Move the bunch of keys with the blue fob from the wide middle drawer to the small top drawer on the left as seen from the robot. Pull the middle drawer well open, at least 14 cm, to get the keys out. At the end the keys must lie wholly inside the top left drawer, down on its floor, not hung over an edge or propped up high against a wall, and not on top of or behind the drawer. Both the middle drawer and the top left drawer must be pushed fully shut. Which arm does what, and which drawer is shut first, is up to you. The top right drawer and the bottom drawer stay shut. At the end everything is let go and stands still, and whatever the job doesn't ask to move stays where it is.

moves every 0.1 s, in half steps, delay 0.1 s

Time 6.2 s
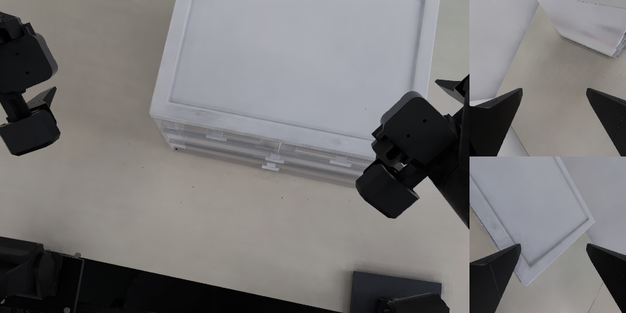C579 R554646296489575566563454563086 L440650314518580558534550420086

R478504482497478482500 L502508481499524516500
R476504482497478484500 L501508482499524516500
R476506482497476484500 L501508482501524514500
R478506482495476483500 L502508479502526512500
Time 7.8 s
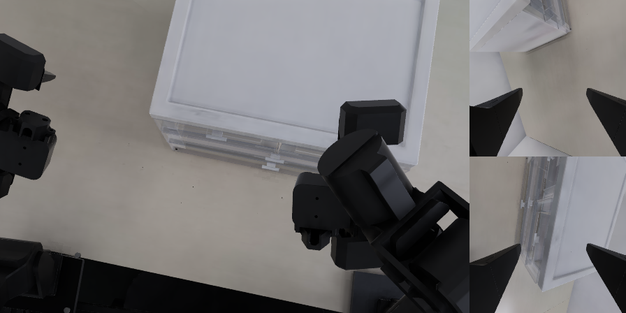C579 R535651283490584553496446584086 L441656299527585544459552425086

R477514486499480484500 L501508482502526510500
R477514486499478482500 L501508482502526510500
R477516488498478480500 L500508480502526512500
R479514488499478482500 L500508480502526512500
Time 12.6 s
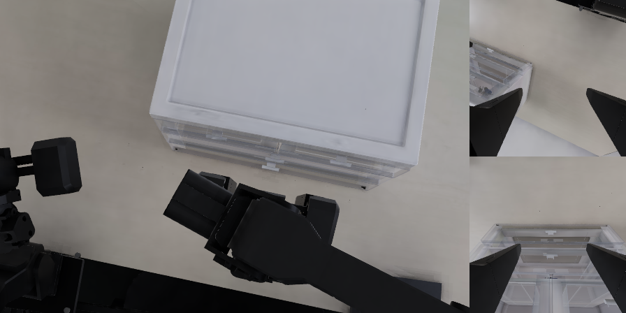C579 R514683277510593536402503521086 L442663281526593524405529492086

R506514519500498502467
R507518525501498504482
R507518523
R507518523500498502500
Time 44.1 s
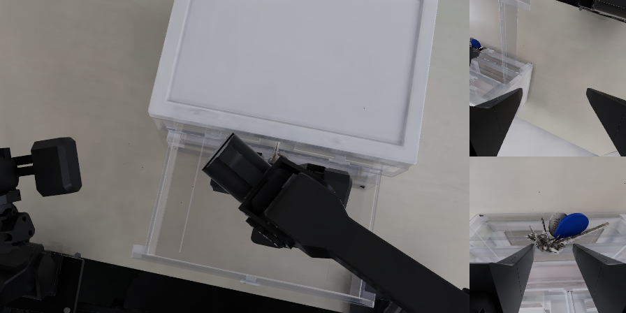C579 R520691288506590542402497520050 L442663281526593524404528492086

R500504498
R500504498
R499506496497500494500
R499506494494500489500
R497506482490496492500
R495504473489494498500
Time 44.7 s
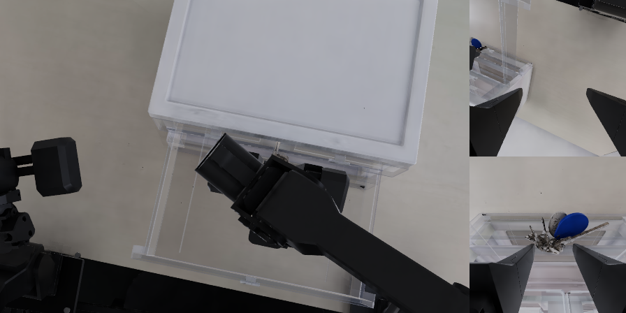C579 R519692288510591541402502520050 L442663281526593524404528492086

R494506467490494500500
R496506466488494500500
R496506466488494500500
R496504466488494500500
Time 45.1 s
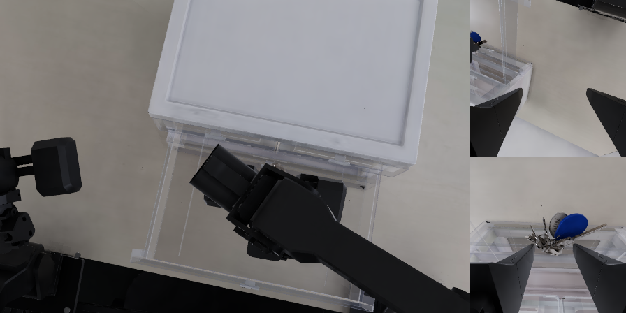C579 R518692283508593536401502516050 L442663281526593524404528492086

R494504471490494500500
R495504476492494502500
R499492486494498501523
R504482489496500499523
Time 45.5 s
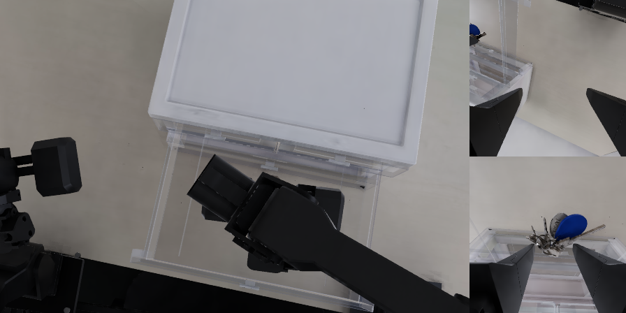C579 R517692278506595530401502512055 L442663281526593524404528492086

R503472495498500498512
R502470498498502500507
R497470496495502505509
R501470494491504504506
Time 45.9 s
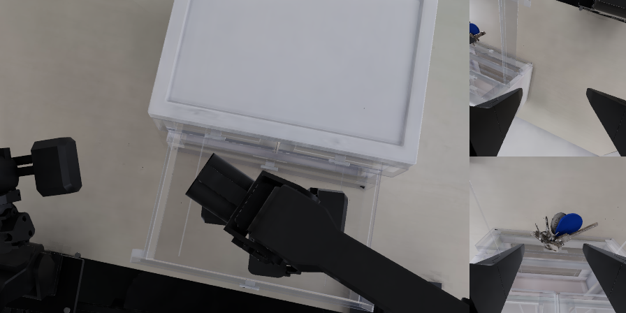C579 R517687276506596527401503513080 L442663281526593524404528492086

R498470492489506506500
R498470492487508507500
R498472490485506507500
R496474491487506507500
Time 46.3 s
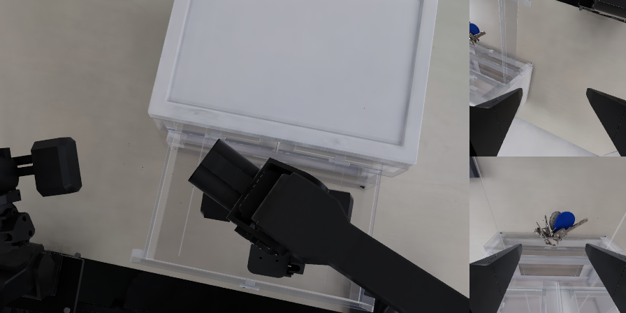C579 R517681275503598519401500517083 L442663281526593524404528492086

R498478492489506506500
R499488496494502503500
R500496500
hold
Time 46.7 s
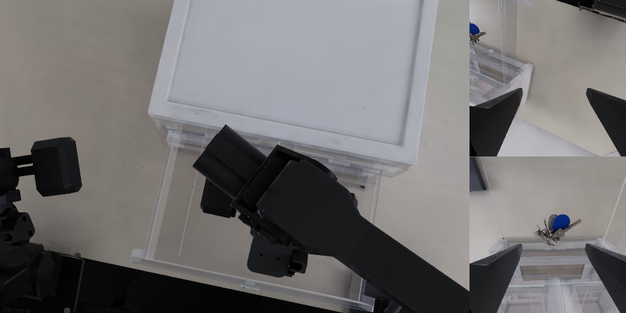C579 R516678273501599512402498520083 L442663281526593524404528492086

hold
hold
R498512500500514500500
R498522502498530500500
R500522502498528500500
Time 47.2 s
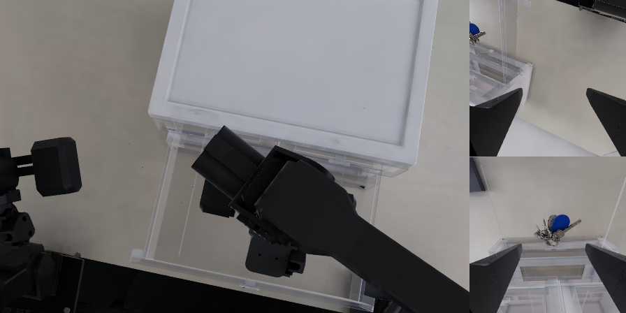C579 R516679273501599512403498525083 L442663281526593524404528492086

R500520502500526500500
R498522502500524500500
R498524500498526500500
R500514500498516500500
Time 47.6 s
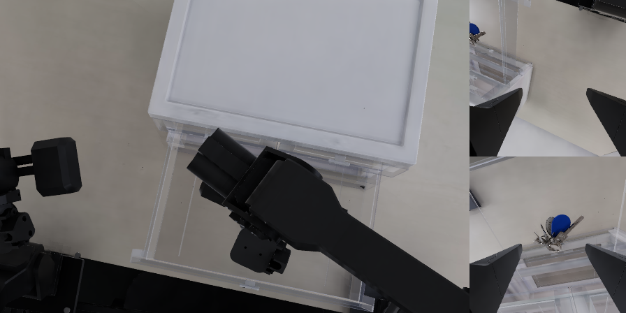C579 R516684274504599512410499543083 L442663281526593524404528492086

R500512500500508500500
R500514502
R500516502
R500516502
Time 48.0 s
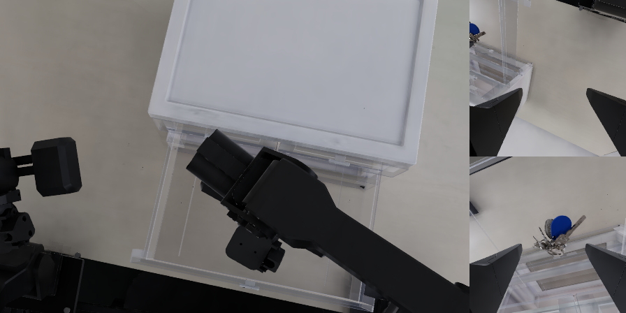C579 R516687274505599511412499548083 L442663281526593524404528492086

R500516502500502500500
R500512502
R500510502
R500508502
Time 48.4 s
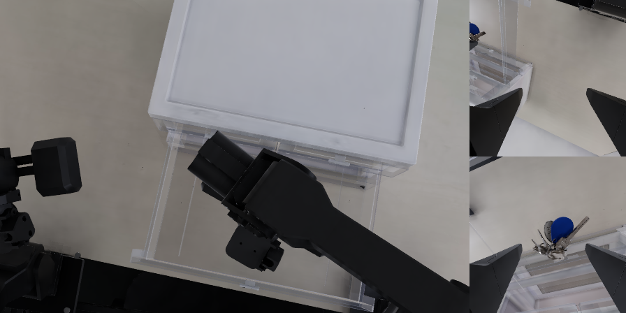C579 R516689274505599511413498549083 L442663281526593524404528492086

R502510502
R502510502
R500508502
R500510500
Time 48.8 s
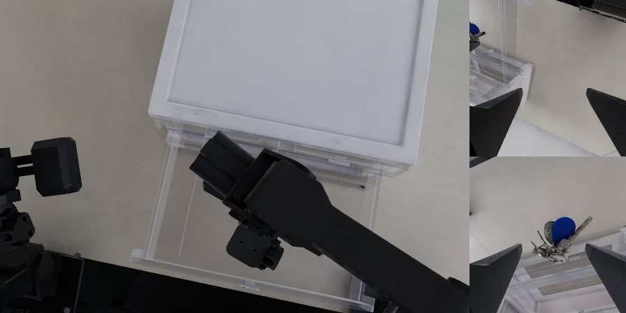C579 R516691275505599511413498549083 L442663281526593524404528492086

R500510500
R500510502
R500508502
R500508502
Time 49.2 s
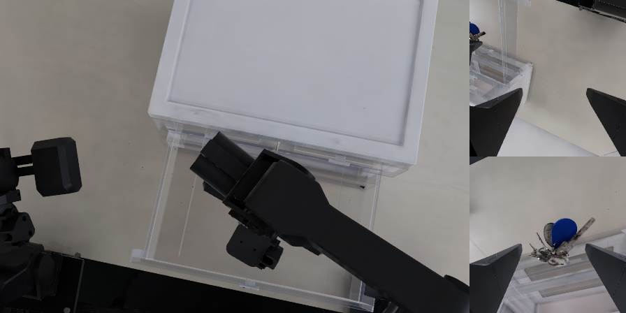C579 R516693275505599511413498549083 L442663281526593524404528492086

R500508502
R500506500
hold
hold
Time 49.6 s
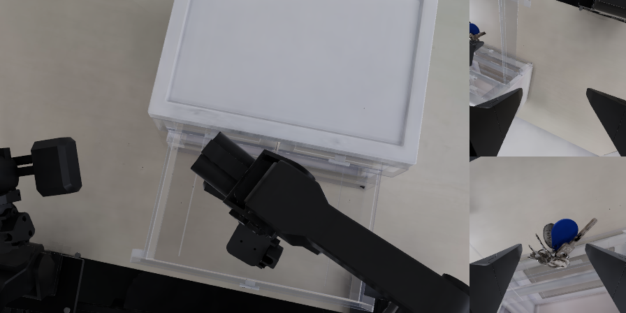C579 R516694275504599511413498549083 L442663281526593524404528492086

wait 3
R502502500500500500495
R502502500500500498495
R502504500498500498492
R496502499498500500492
R498502500500500500495
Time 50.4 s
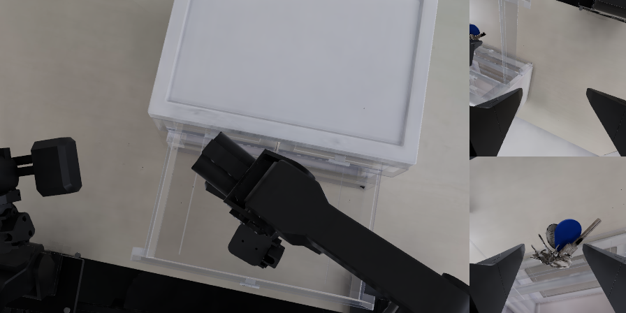C579 R517694275506599511413499549071 L442663281526593524404528492086

R498502500500500500492
R498500500500500502492
R500500500500500500492
R500502498500500500492
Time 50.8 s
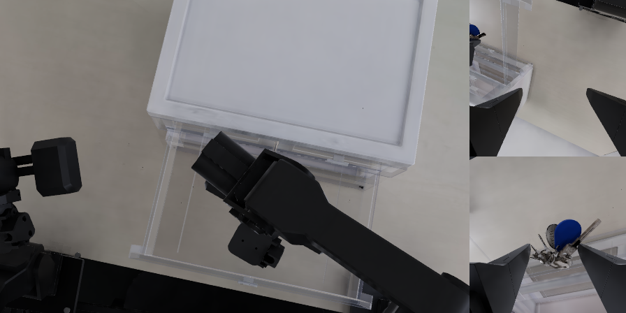C579 R517694275506599512413499549061 L442663281526593524404528492086

R498502500500500502495
R498502498498500500492
R498500500498500500495
R498502500500500500495
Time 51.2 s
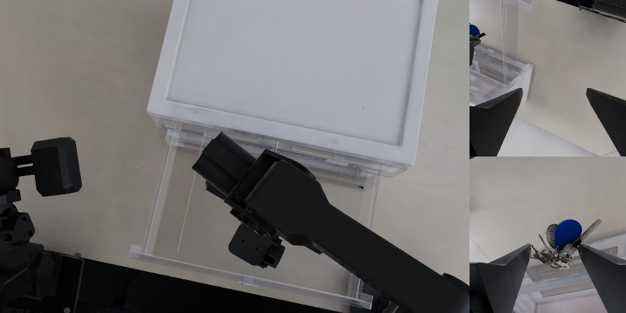C579 R517694275506599512413499549060 L442663281526593524404528492086

R498502498500500502506
hold
hold
hold
